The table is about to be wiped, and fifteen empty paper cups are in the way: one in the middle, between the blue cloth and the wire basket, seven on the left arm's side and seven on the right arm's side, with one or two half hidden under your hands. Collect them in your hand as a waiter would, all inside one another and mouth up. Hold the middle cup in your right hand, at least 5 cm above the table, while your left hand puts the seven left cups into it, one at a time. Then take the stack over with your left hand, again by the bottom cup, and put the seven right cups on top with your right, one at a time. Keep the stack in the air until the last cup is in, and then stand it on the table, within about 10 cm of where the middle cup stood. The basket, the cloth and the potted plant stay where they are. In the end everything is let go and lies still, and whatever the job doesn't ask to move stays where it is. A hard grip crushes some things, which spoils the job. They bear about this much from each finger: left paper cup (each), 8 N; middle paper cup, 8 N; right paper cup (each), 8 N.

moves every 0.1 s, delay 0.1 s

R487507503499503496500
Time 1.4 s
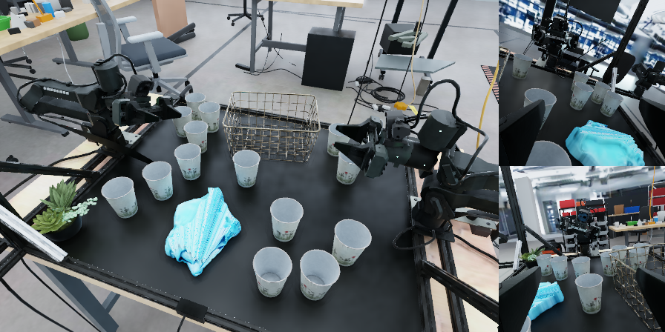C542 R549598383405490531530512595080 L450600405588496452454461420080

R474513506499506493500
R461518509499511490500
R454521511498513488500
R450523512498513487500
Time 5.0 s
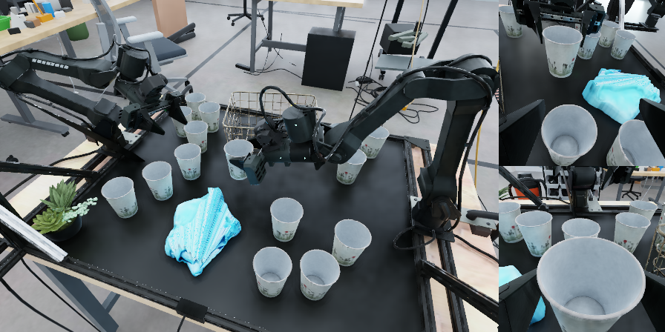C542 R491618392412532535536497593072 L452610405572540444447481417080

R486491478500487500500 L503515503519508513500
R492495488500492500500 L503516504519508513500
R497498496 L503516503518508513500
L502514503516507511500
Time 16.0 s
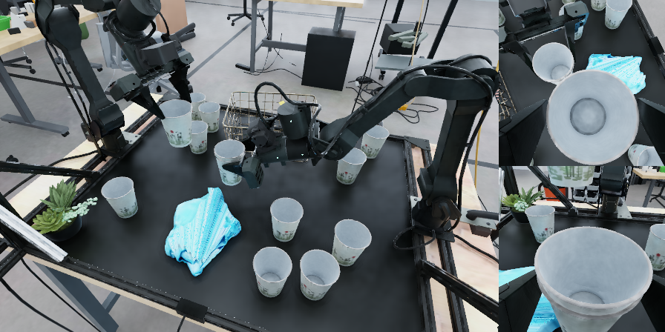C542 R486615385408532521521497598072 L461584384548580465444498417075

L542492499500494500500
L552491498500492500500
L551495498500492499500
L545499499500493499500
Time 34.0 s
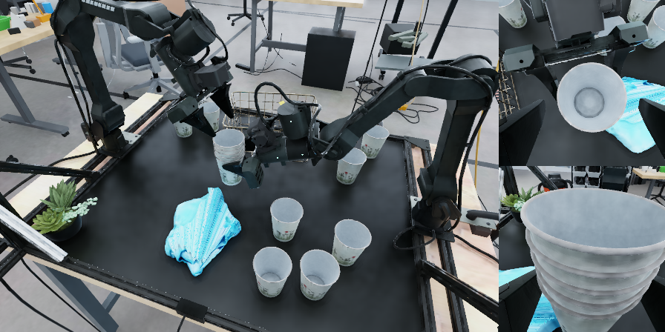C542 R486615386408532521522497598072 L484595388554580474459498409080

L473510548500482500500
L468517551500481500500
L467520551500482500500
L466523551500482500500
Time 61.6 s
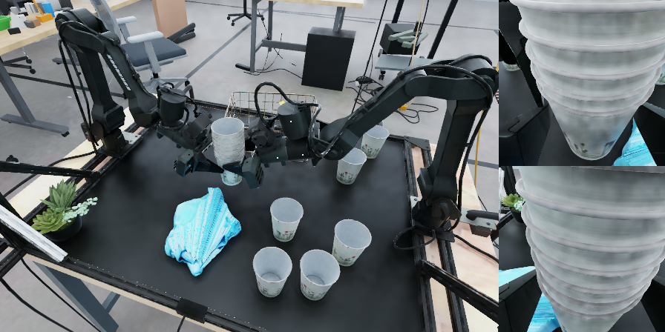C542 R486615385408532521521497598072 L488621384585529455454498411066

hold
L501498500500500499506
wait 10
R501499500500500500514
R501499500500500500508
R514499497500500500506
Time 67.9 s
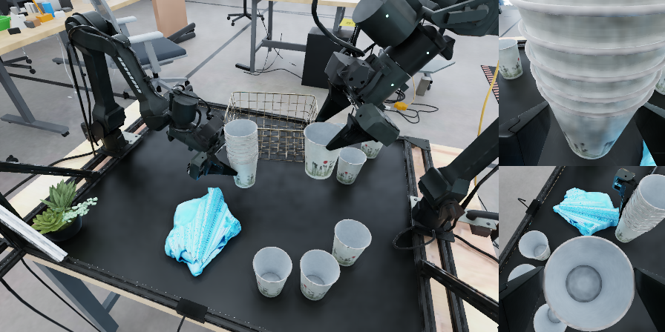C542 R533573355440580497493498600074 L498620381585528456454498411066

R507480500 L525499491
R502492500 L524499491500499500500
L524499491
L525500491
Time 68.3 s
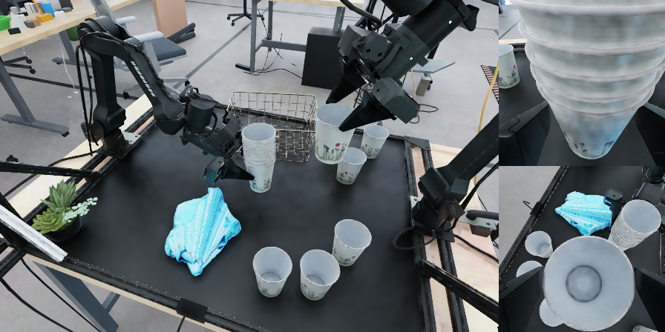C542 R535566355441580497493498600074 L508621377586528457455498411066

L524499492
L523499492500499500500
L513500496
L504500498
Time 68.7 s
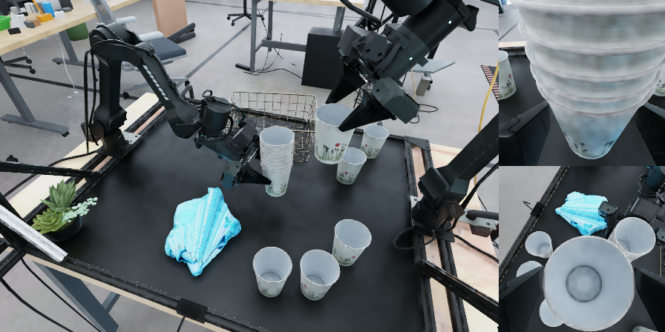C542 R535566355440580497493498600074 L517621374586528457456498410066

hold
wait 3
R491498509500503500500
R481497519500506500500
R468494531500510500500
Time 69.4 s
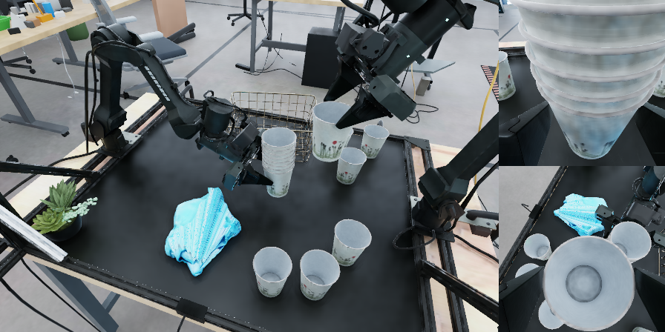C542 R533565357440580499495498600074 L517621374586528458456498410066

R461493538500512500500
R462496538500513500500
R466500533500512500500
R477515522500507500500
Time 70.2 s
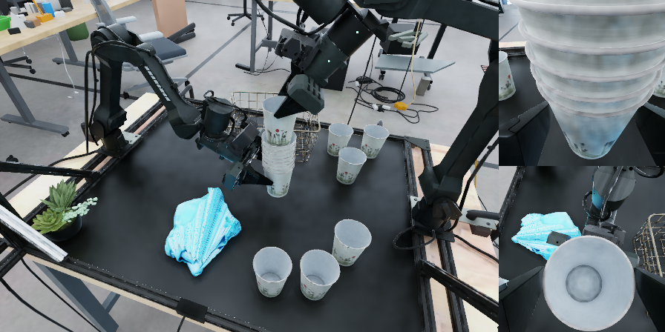C542 R514576376441580511516498599074 L517621374586528458456498410066

R500532501
R500517500500500500506
R500509500500500500506
R500502500
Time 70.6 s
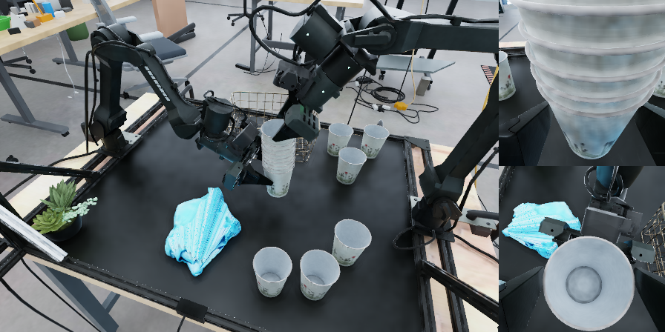C542 R514588376441580511516498599077 L517621374586528458456498410066

hold
hold
hold
R508492497
R516483495
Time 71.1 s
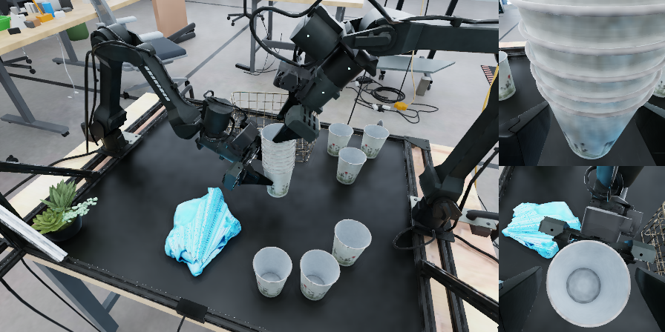C542 R514587376441580511516498599079 L517621374586528458456498410066

R524485485500496500500
R529494475500492500500
R536510465500488500500
R541520461500486500500
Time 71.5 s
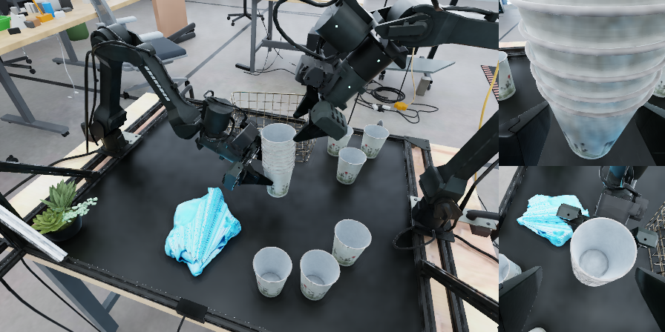C542 R524583368440580507509498600079 L517621374586528458456498410066

R541534464500485500500
R538542468500485500500
R536548470500486500500
R535548471500486500500
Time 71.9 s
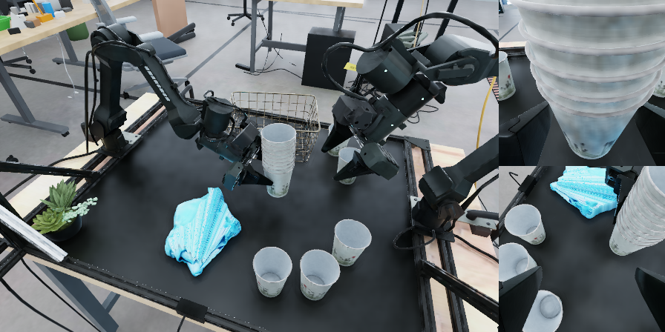C542 R540597354440580494488498599079 L517621374586528458456498410066

R534547472500487500500
R533546473500487500500
R527537478500489500500
R520528484500492500500
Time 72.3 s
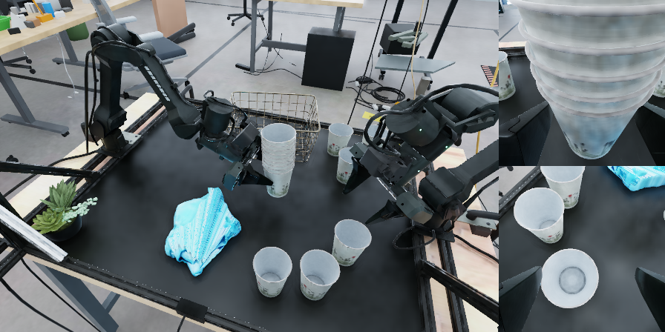C542 R554615343442580483469498595079 L517621374586528458456498410066

R510514492500496500500
R503505498
hold
hold
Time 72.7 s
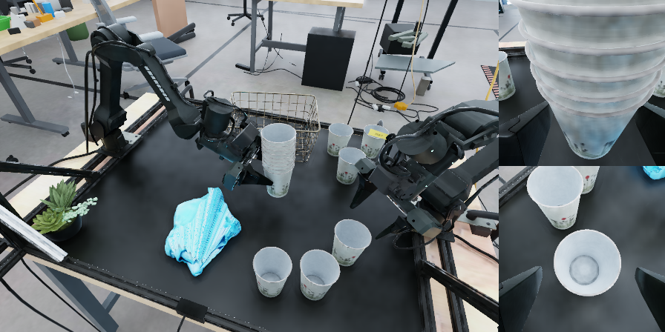C542 R557620340443580480465498594079 L517621374586528458456498410066

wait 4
R496508499
R492516498
R488521496
R486523495
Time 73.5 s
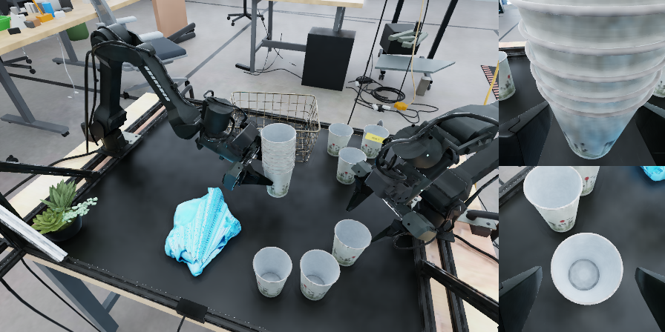C542 R555623340442579480465498594079 L517621374586528458456498410066

R490515496500500500493
R496506499500500500493
R500501500500500500495
hold
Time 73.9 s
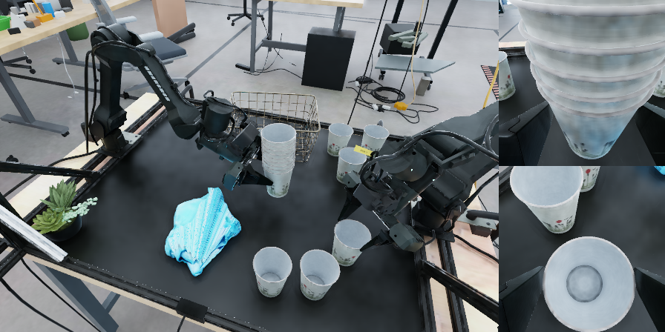C542 R552629339443580480465498594074 L517621374586528458456498410066

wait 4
R500485500
R500470500500501500500
R494449504500505501500
R491439508500508501500
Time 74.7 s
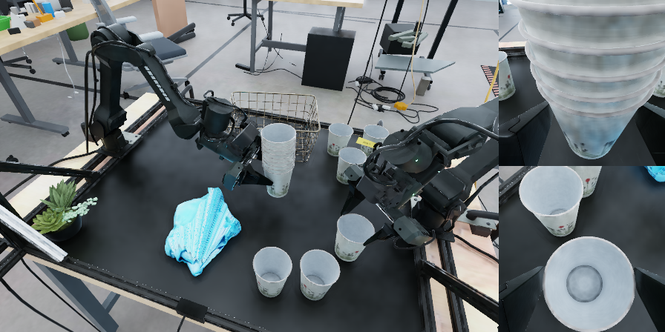C542 R552621339443580481465498594074 L517621374586528458456498410066

R485433514500509501500
R481435518500509500500
R478436521500509500500
R479436521500508500500
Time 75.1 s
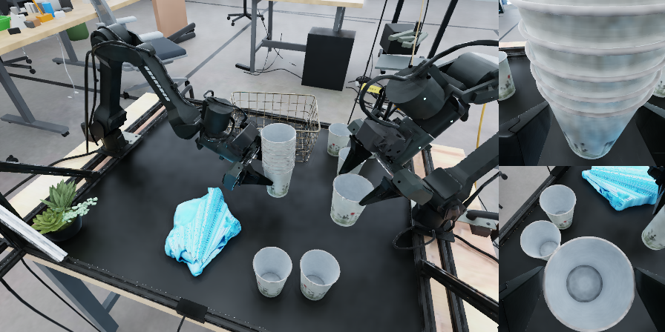C542 R545596345441580489478497598074 L517621374586528458456498410066

R479437521499508500500
R479437520499509500500
R483449516500507500500
R487460512500505501500
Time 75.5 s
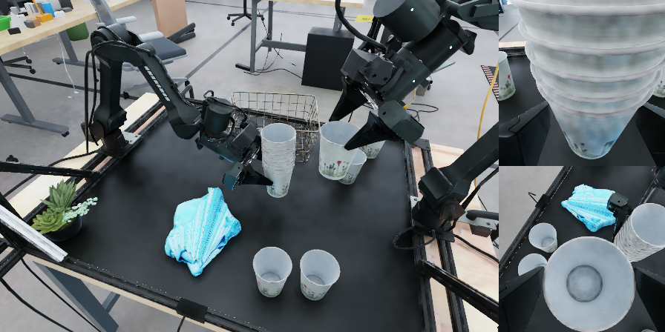C542 R537571353440580495489498599074 L517621374586528458456498410066

R493480507
R498493502
hold
hold
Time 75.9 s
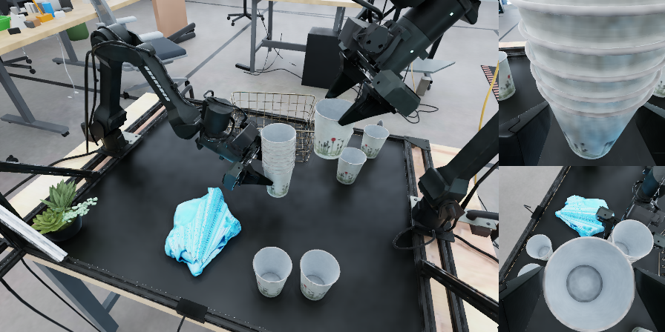C542 R534564355440580497493498600074 L517621374586528458456498410066

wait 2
R490497509500503500500
R481496518500506500500
R469493531500510500500
R462492538500512500500
R462495537500512500500
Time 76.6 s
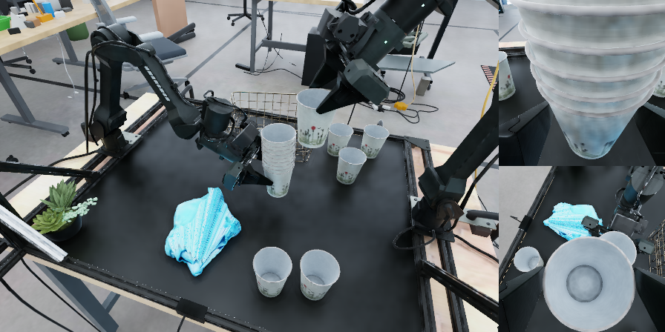C542 R525562364440580503503498600074 L517621374586528458456498410066

R467500532500512500500
R478515522500507500500
R486528514500503500500
R494540506
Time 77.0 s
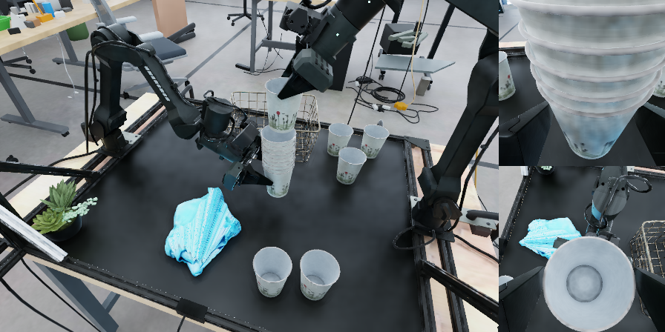C542 R514566375441580511516498599074 L517621374586528458456498410066

R498546501
R501540500
R500531500
R500516500500500500506
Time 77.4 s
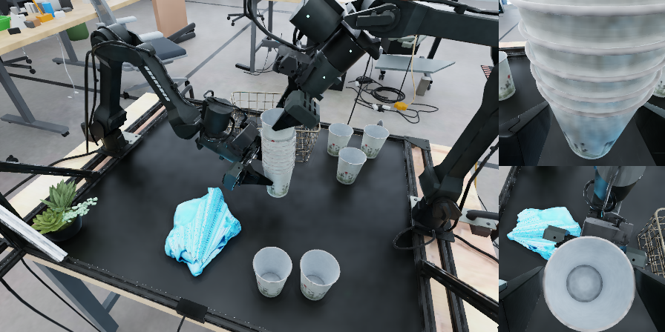C542 R513582376441580511516498599074 L517621374586528458456498410066

R500508500500500500506
hold
hold
hold
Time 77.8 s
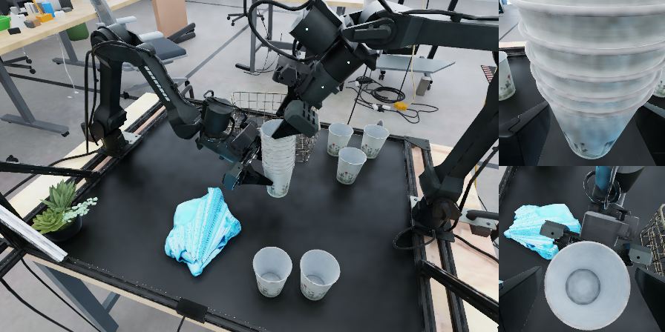C542 R513586376441580511516498599079 L517621374586528458456498410066

hold
R508491498
R517483496
R528485487500498501500
R534492479500495501500
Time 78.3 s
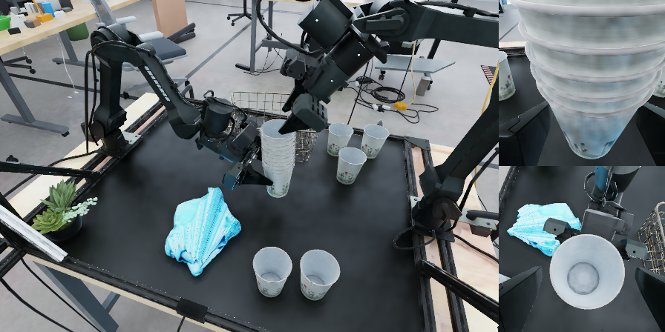C542 R518581375441580510515498599079 L517621374586528458456498410066

R535504468500491501500
R532510462500490501500
R515524458500490501500
R500532457500490501500
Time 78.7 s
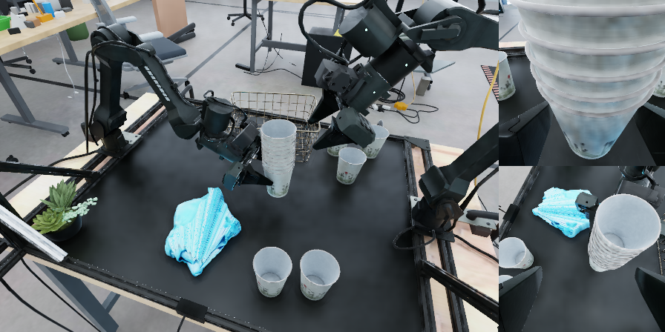C542 R530583361439579503503498600079 L517621374586528458456498410066

R486539456500490501500
R481541456500491501500
R478543457500491501500
R478542457500491501500
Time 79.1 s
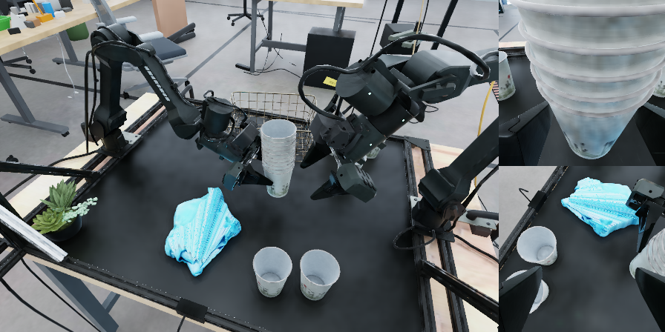C542 R525599344438578495489498599079 L517621374586528458456498410066

R479541458500491501500
R479540459500491501500
R483532468500493501500
R487525475500495501500
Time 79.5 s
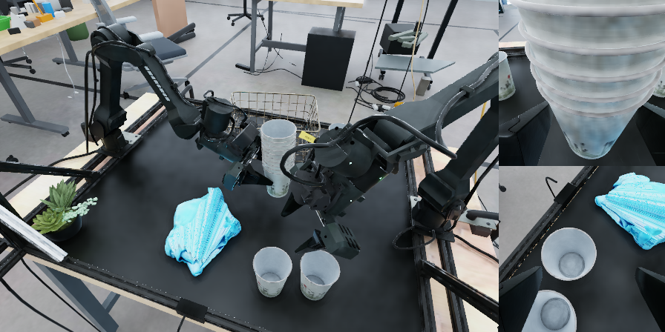C542 R517615327438577487477498597079 L517621374586528458456498410066

R494513488500497501500
R498504496
hold
hold
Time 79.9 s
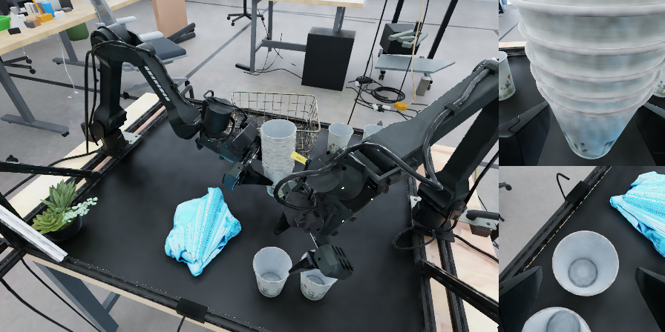C542 R515620323438577485474498596079 L517621374586528458456498410066

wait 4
R495509499
R491516498
R487522496
R484522496
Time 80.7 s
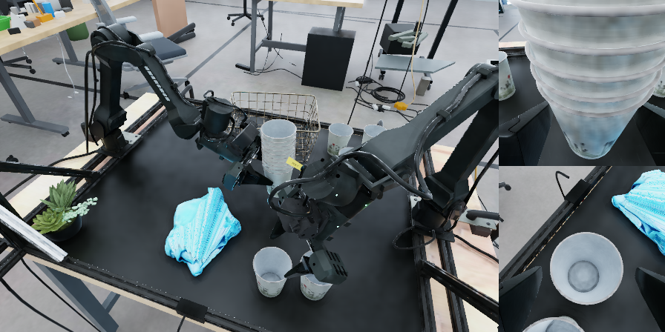C542 R512624322437577485474498596079 L517621374586528458456498410066

R489514497500500500493
R495505498500500500493
R499501500500500500495
hold
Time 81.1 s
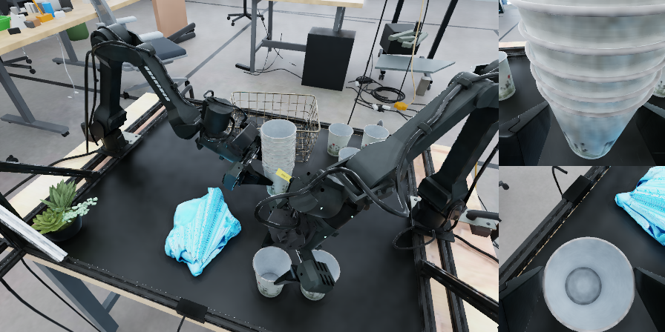C542 R509628321438577485474498596074 L517621374586528458456498410066

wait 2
R501486500
R501472500
R504453506500502500500
R509444512500504500500
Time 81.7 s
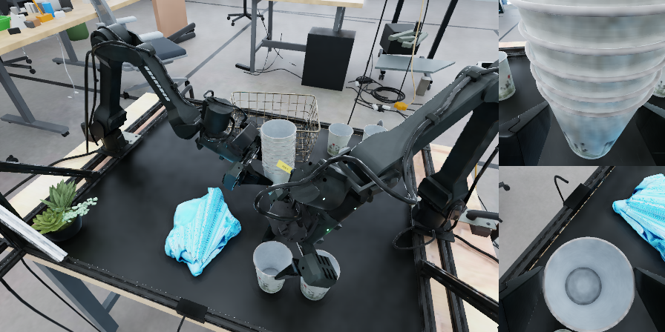C542 R509621322438577485474497596074 L517621374586528458456498410066

R518441522500505500500
R523444530500506500500
R526447534500505500500
R527447534500505500500
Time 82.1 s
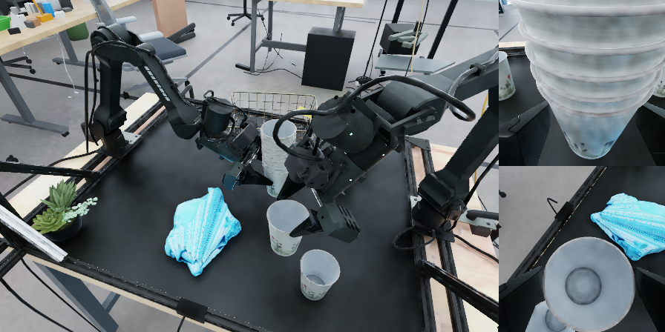C542 R516598331437577489480497598074 L517621374586528458456498410066

R527448534500505500500
R527448533500505500500
R527448533500505501500
R527449532500504501500
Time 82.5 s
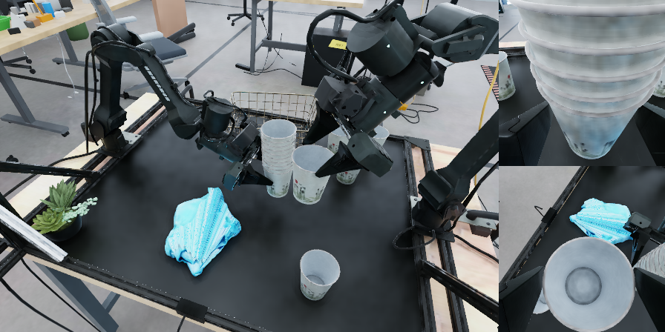C542 R526577344436577494487497599074 L517621374586528458456498410066

R521459526500503500500
R516469520500503500500
R508485510
R503495504
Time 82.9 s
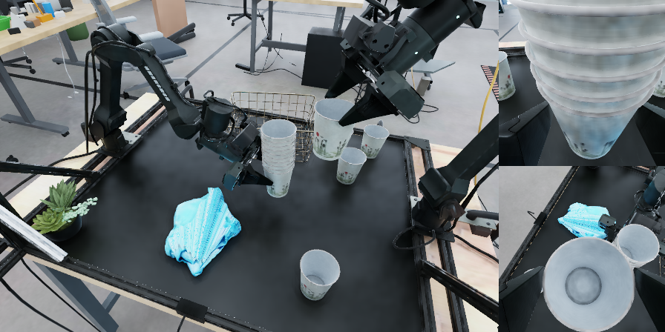C542 R534562354436577497492497600074 L517621374586528458456498410066

hold
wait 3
R491497509500503500500
R481495518500505500500
R469493531500510500500
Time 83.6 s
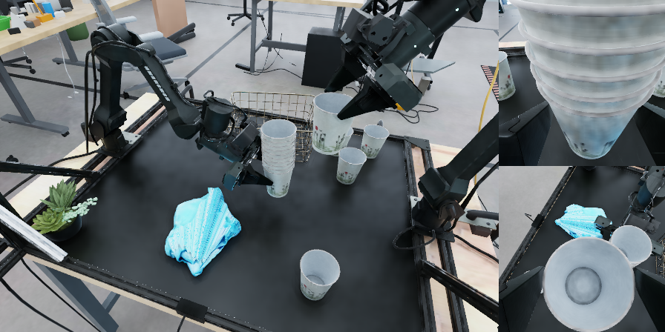C542 R532561356436576498495498600074 L517621374586528458456498410066

R461492539500512500500
R462495539500513500500
R466499535500512500500
R477514523500508500500
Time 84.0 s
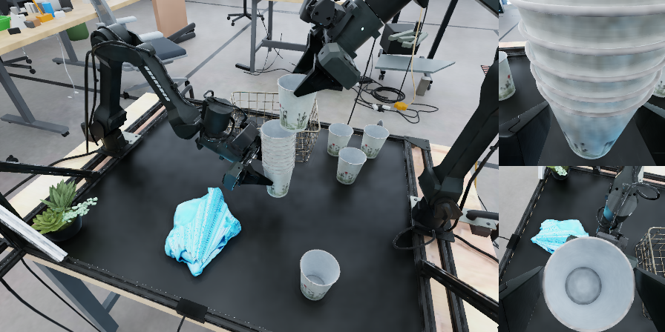C542 R518559371436577508510498599074 L517621374586528458456498410066

R486527515500504500500
R494541506
R498548502
R500541500
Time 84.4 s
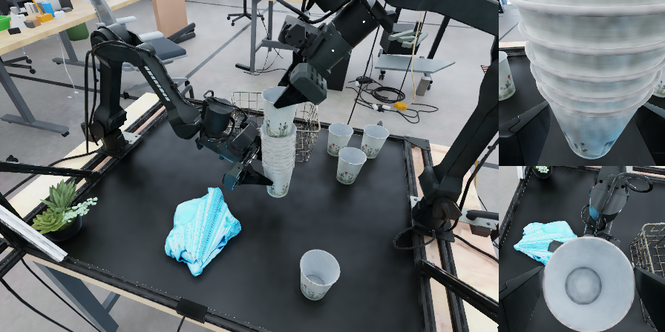C542 R513571376437577512516497599074 L517621374586528458456498410066

R499531500
R500517500500500500505
R500509500500500500505
hold
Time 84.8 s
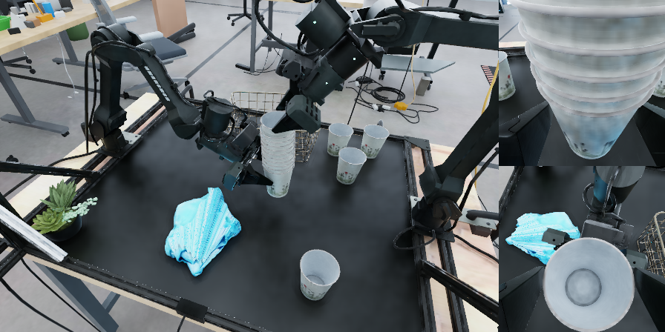C542 R513582376437577512516497599076 L517621374586528458456498410066

hold
hold
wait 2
R508491496
R516481493
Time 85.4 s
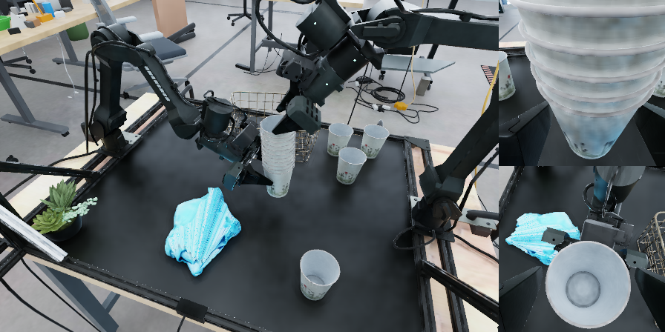C542 R514582376437577512516497599078 L517621374586528458456498410066

R522484477499494501500
R524493463499490501500
R526509448500485501500
R527519442500482501500
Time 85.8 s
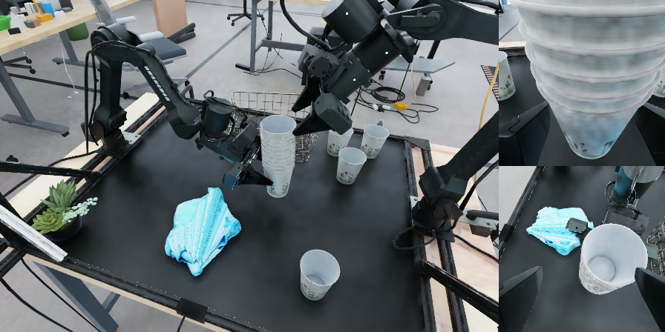C542 R522578365435576505505498600078 L517621374586528458456498410066

R523535446500482501500
R518545451500483501500
R514553455500483501500
R512556457499483502500
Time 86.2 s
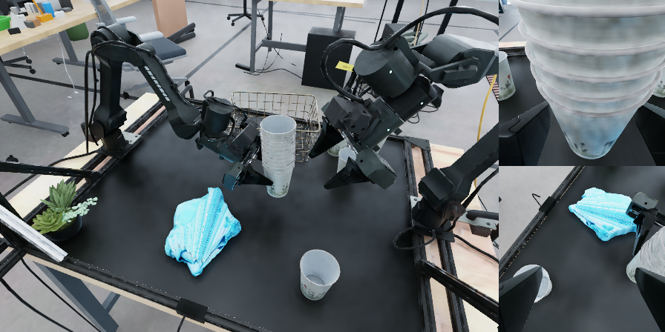C542 R531592343435575489481498598078 L517621374586528458456498410066

R511555459499484502500
R512554458500484501500
R510544466500487501500
R508535474500490501500
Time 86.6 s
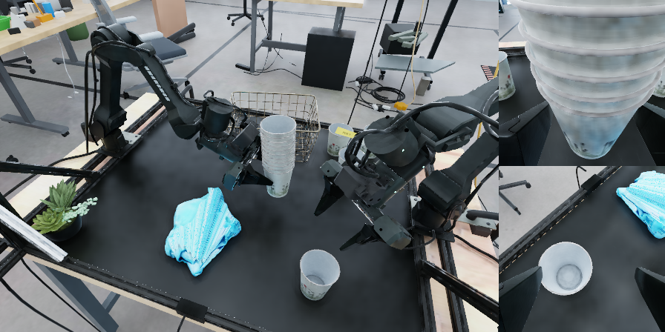C542 R536614327438574474460498591078 L517621374586528458456498410066

R504518487500495500500
R501506496
hold
hold
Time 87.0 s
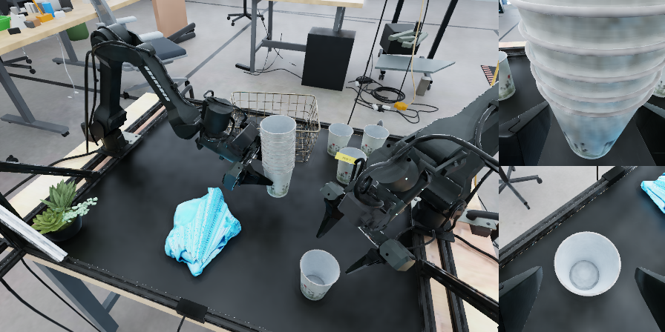C542 R537620322439573470454498589078 L517621374586528458456498410066

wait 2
R495508499
R492517497
R487522494
R484521492
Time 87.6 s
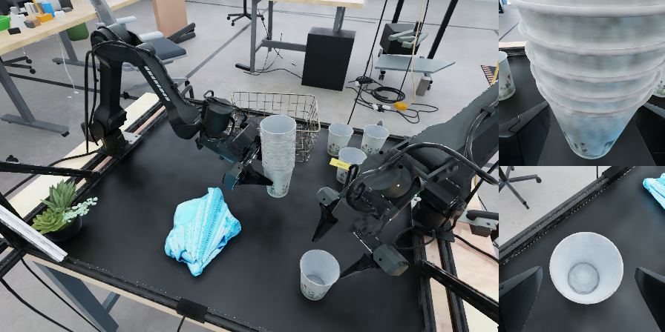C542 R535624322439573470454498589078 L517621374586528458456498410066

R489513495500500500493
R496505498500500500493
hold
hold
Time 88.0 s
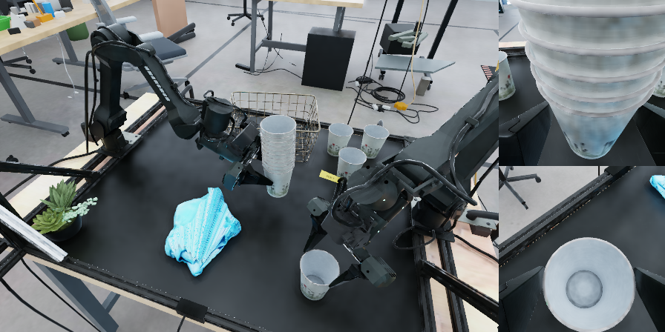C542 R531628320439573470454498589074 L517621374586528458456498410066

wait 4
R500487501
R500473500
R499453505500505501500
R500443512500509501500
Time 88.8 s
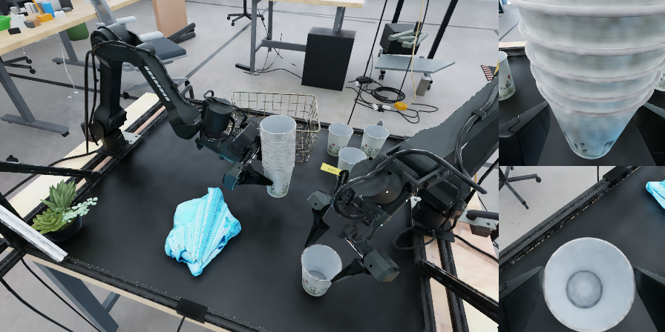C542 R532622320439574471454498589074 L517621374586528458456498410066

R502439523500511501500
R504440530499510501500
R505442534500510500500
R505442535500510500500
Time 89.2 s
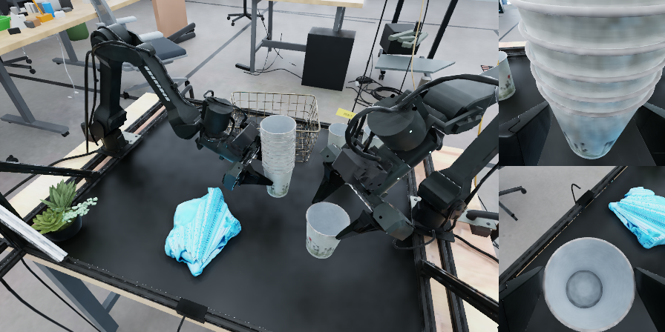C542 R532598329435573480467497595074 L517621374586528458456498410066

R505442535500510500500
R505442535499510501500
R505444533499509501500
R505446533500509500500
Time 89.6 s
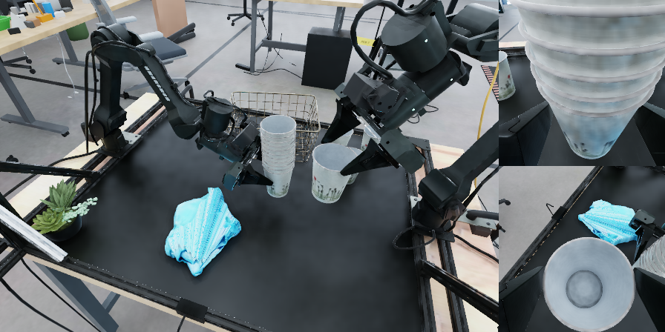C542 R534575343433573489481498598074 L517621374586528458456498410066

R504456527500507500500
R503465521500506501500
R501483510
R501493503
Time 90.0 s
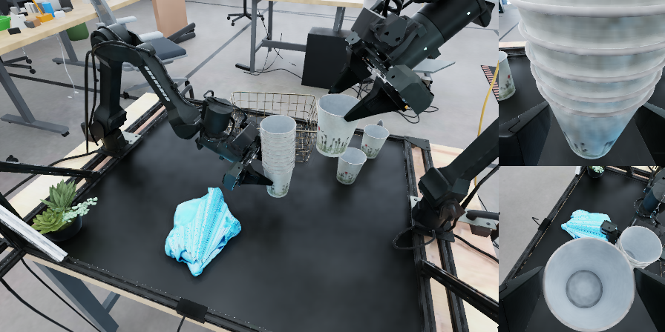C542 R535560353432573495491498600074 L517621374586528458456498410066

hold
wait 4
R490497510500503500500
R481496519500506500500
R469493532500510500500
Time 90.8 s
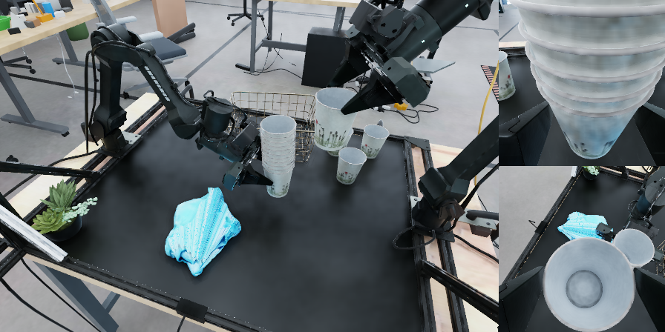C542 R533558356432573497494498600074 L517621374586528458456498410066

R461491539500512500500
R461494540500513500500
R465498536500513500500
R476513525500509500500
